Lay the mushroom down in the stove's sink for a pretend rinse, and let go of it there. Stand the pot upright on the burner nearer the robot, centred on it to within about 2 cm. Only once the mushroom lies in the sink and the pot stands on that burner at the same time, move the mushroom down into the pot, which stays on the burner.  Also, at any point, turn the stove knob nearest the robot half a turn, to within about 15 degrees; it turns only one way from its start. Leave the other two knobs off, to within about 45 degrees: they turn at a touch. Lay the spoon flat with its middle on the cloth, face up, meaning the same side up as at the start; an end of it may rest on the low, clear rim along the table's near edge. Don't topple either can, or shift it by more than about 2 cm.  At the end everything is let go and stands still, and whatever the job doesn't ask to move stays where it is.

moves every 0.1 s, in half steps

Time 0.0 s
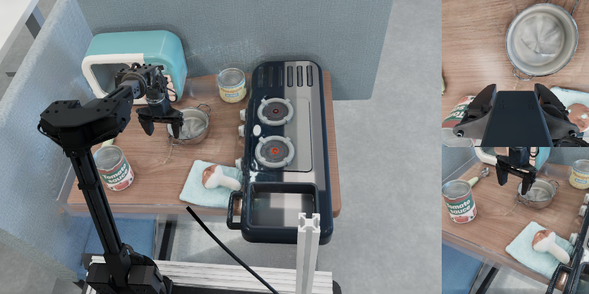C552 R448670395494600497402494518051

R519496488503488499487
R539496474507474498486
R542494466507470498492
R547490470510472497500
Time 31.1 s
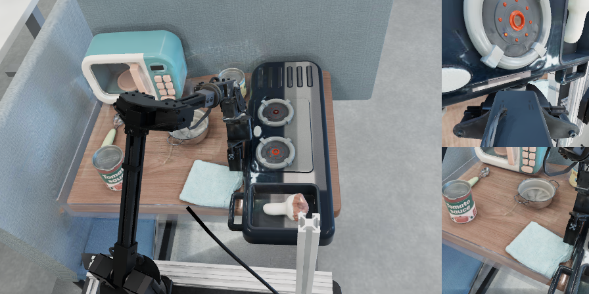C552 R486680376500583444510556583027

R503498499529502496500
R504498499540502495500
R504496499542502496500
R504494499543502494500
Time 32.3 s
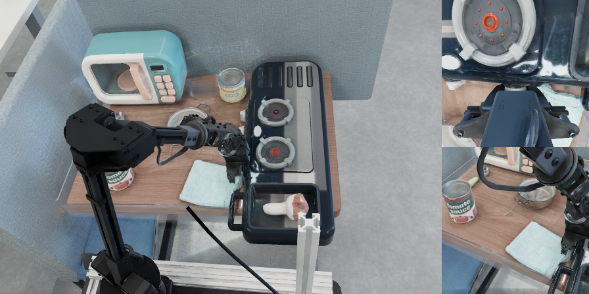C552 R486680377509596528510471595027

R501498498531504496500
R501500496522504497500
R499500497511502500500
hold
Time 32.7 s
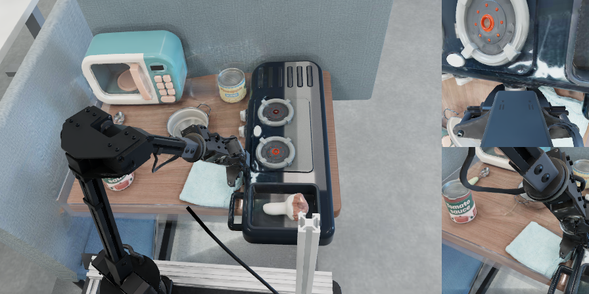C552 R486680377511591541510458590027

hold
hold
R498500499500500500512
R500498500502500501512
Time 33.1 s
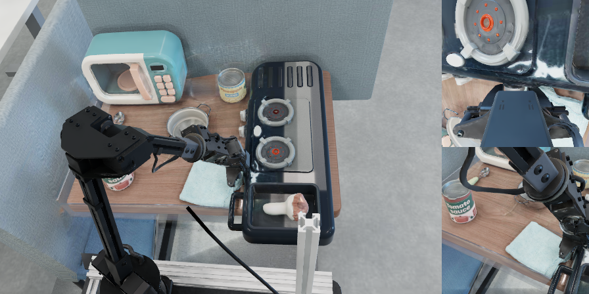C552 R486681377511591541510458590034

R486496503500498500509
R469494508500494500500
R466488505494494500500
R465486502489494500500
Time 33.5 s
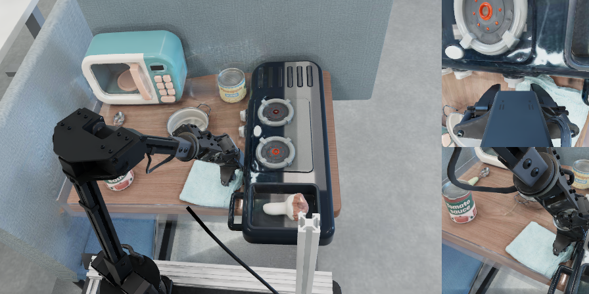C552 R483679377512591539511460591039

R461460507478494503500
R451438512466494505500
R452444532473478499491
R459458549484466498491
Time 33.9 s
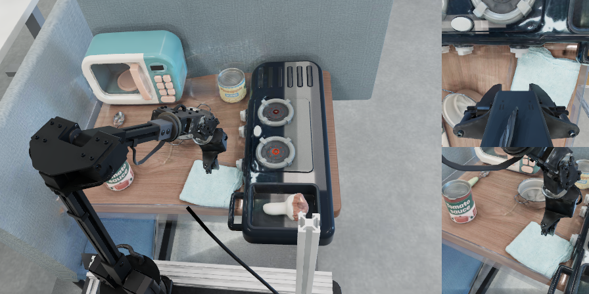C552 R476672377508597521509478597036

R458482551482464502495
R460494553482462502500
R471504532487476502500
R475510529489478502500
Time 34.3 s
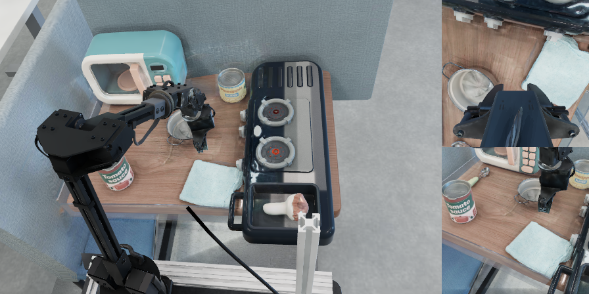C552 R469668387503599514488487598031

R477512530487476502500
R475514534487476502500
R481512517489484500500
R484510514491486501500
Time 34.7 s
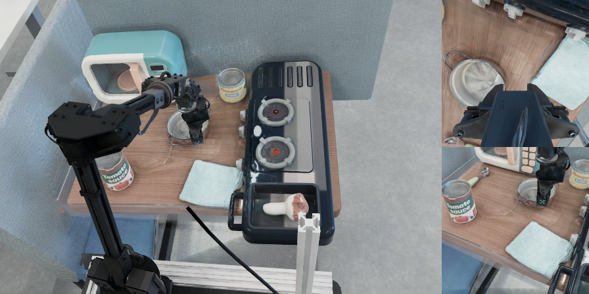C552 R466670392501600508477492597031

R486510514491486501500
R486510516491488501500
R485510512491488501500
R490508511494488500500
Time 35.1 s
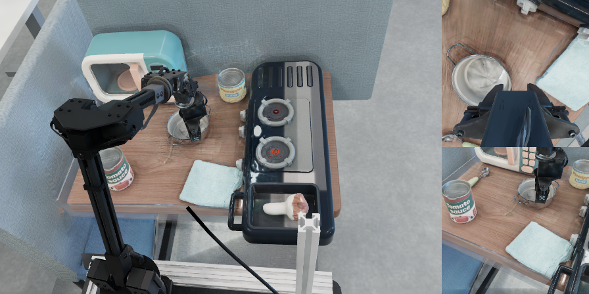C552 R464671395499600505471495596031

R490510511494490500500
R488510510492490499500
R489508507494490500500
R493506502496492501500
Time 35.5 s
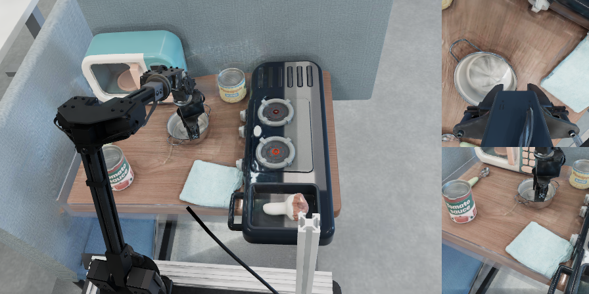C552 R463672396499600503467497594031

R496504501
hold
hold
hold
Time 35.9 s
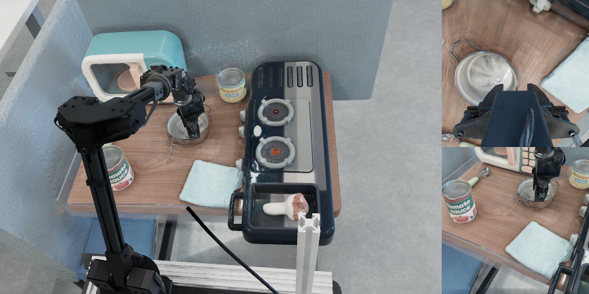C552 R463672397499600503466497594031

R496502499
hold
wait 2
R504514499498500499500
R511526500498502499500
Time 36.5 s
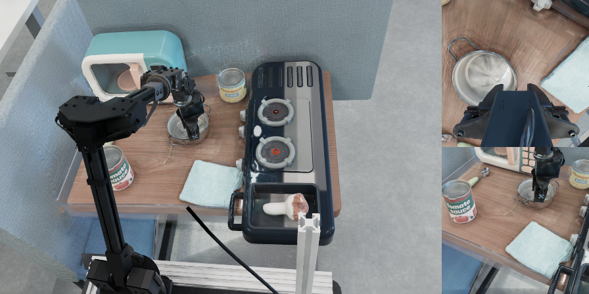C552 R462674396499600500465499594031

R513528498
R515524499498504499500
R515518501
R510518502
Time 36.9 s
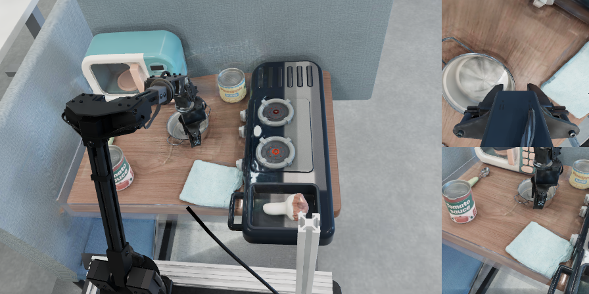C552 R462678396499600497464502593031

R509514503
R510514502
R508516501
R506514500
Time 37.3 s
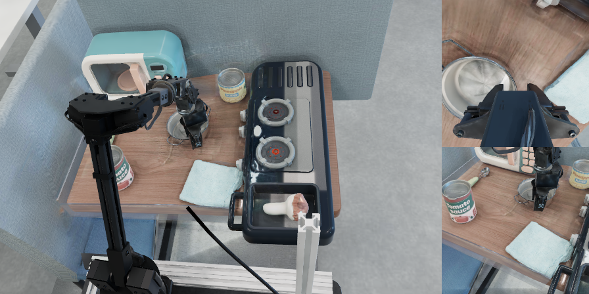C552 R463681396499600498465501593031

R508508501502504501469
R507504498502504501469
R506502500503502499483
R508502501502502501491
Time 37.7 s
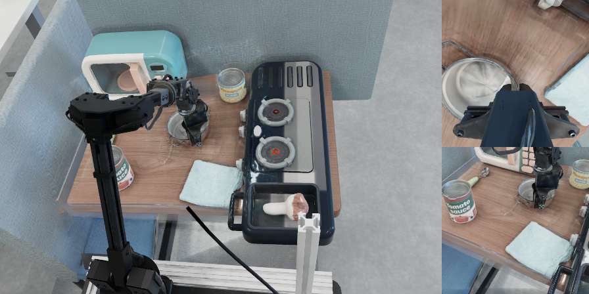C552 R463681397499600499464501593010

R508500501502504501491
R506500500502504501491
R507502498
R509502499
R509502499
R506502500
R509500499
R508500501
R508502501
R508500501
R507502498
R507502498
R507500498
R509500499
R508502501
R508470501
R508440501503506499491
R510424497500508500491
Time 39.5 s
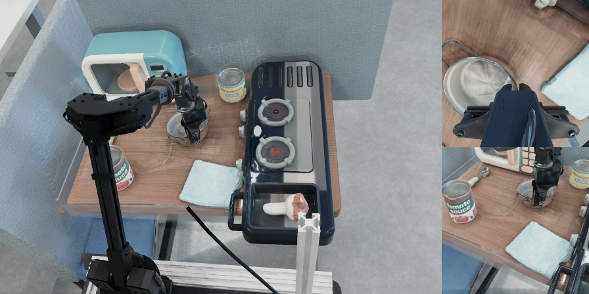C552 R462677396498600497464502593008

R513414498504508499492
R535424485505514498493
R555432471505522498493
R569454461505526498493
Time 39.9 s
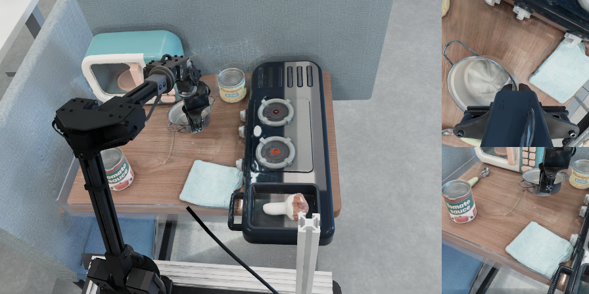C552 R468664393499600498471501596008

R576470455504526499493
R564480459503522499493
R562484457500522500493
R563484455501524498493
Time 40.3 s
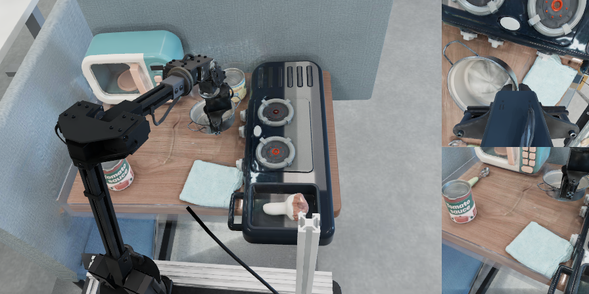C552 R479661387499600500485500599008

R560484458503522499493
R562486457503522499493
R568490454503522499493
R560492458503518499493
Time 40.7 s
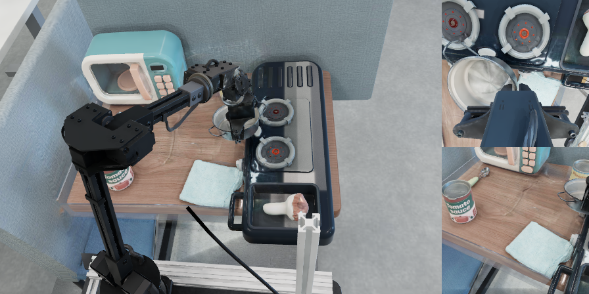C552 R490659380500600501497499600008

R561494456500520500493
R562496457500522500493
R553498464502518501493
R544508465500514500493
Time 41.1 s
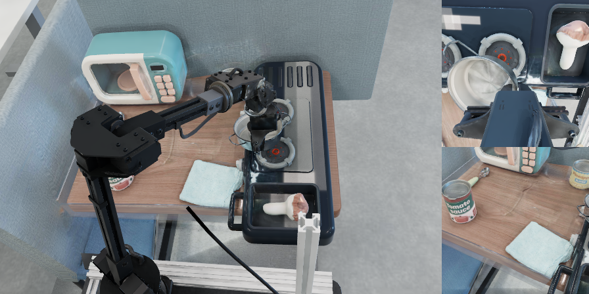C552 R499659373499600500507500600008

R536512470500510500493
R527510478500508500493
R522512480503506499493
R519514483
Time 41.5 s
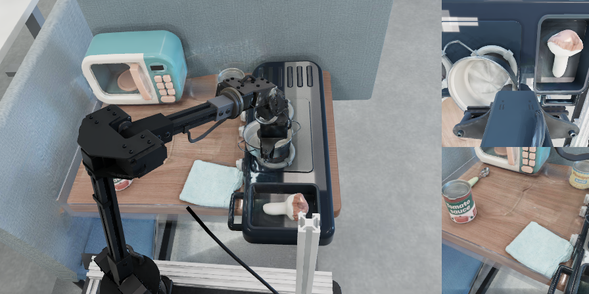C552 R503661369499600500509500600008

R519514483
R516512486
R510514489
R509514493
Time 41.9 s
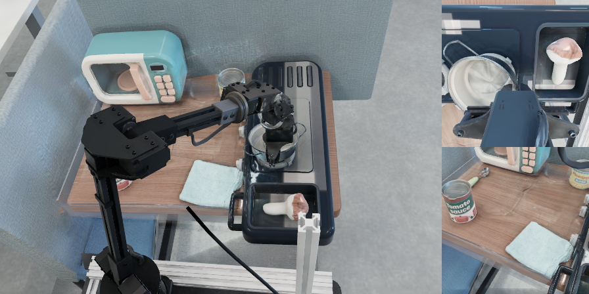C552 R505662368500600501510499600008

R509516493
R507518492
R505518491
R503516491
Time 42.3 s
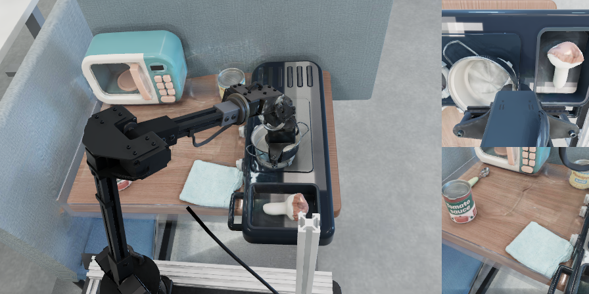C552 R507663368502600502510497600008

R503514492
R501514492
R501514492
R501514492
R501514492
R501514492
R501514492
R501512492
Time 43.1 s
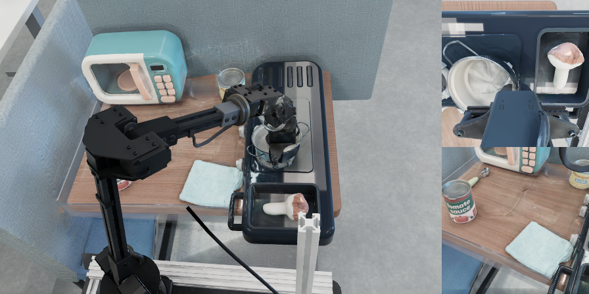C552 R507663368502600503510497599008

R500512494
R500512494
R501510492
R500510494
R500510494
R500512494
R500510494
R500508494
R500508494
R499508496
R500510494
R499508497
R499506496
R499508496
R499508496
R499506496
R499508496
R499506496
R499506496
R499508496497502503520
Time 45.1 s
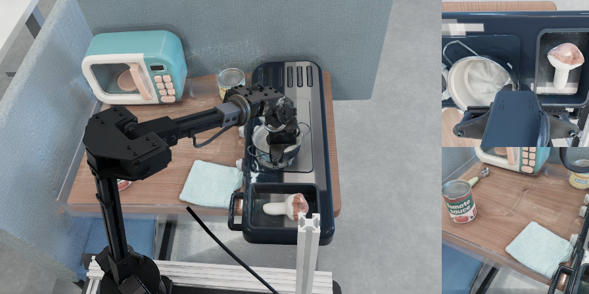C552 R507664368502600503510497599009

R499506496497500501520
R499506496497500501515
R504490501
R505488504
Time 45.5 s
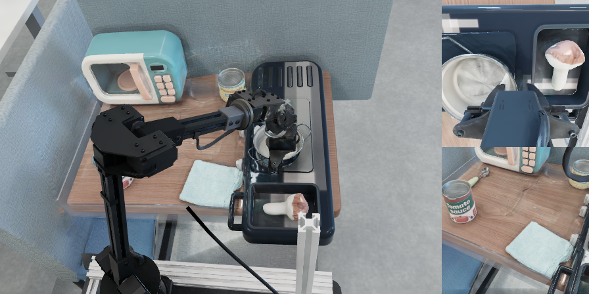C552 R506667367499600500511500599026

R505488504
R503488503
R503458503
R504426501
R502422490502498490517
R500424481506494479517
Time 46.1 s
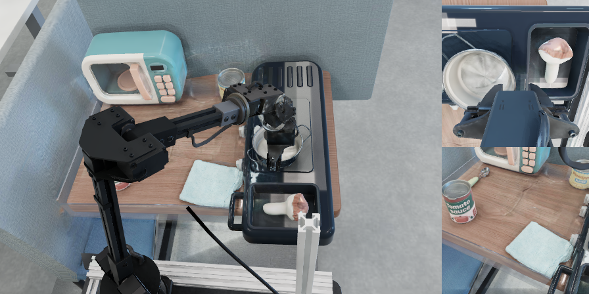C552 R506660365501600499509501600037

R491454461505490470510
R485476448502490465500
R483496453503488463500
R482506468503484463500
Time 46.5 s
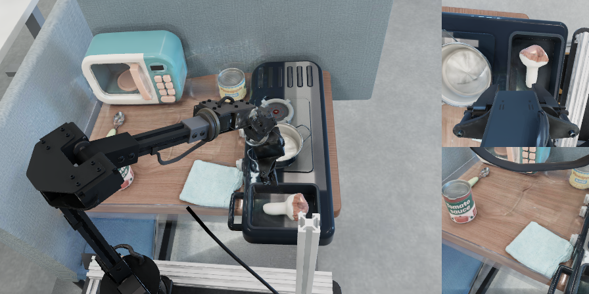C552 R504658357519598499502501600043

R485512471504486465500
R490512475505488470500
R493508485504490476500
R501506492503496486500
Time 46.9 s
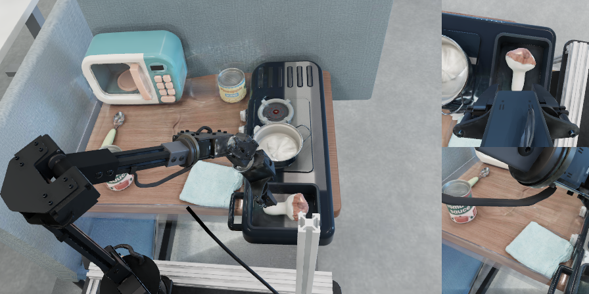C552 R502664349538593500496502600043

R507504498503498492500
R511502500505500493500
R511502498504502495500
R511504498
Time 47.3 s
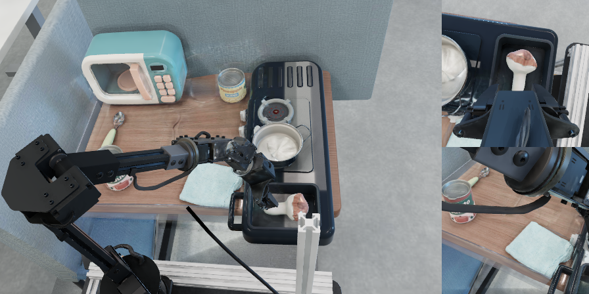C552 R503665349541591502495500600043

R512504496
R512504496502502494500
R510502497
R509496499
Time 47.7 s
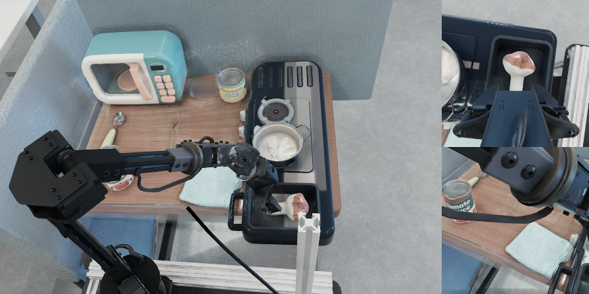C552 R504667348542591501496500600043

R506492500
R506490502
R505490504
R505490504
R505490504
R505492504
R505490504
R505492504
R506492502
R506492502
R505492504
R506492502
R509510503
R511526504
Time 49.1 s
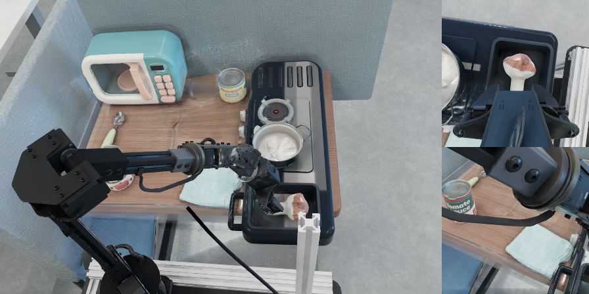C552 R505669349543590502496499600043

R508528501500502500500
R505524498
R506520500
R504518501
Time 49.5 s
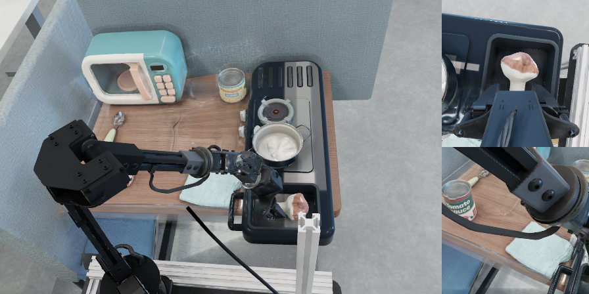C552 R506674348542591501497500600043

R502514501
R502506501
R504506501
R504508501
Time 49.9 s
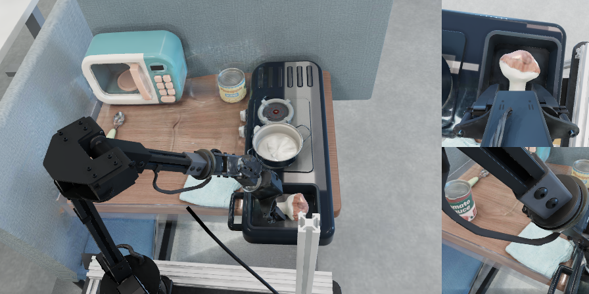C552 R506677348542591501497500600043

R504510501
R504508501
R502504501501500498466
R502498501501500498466
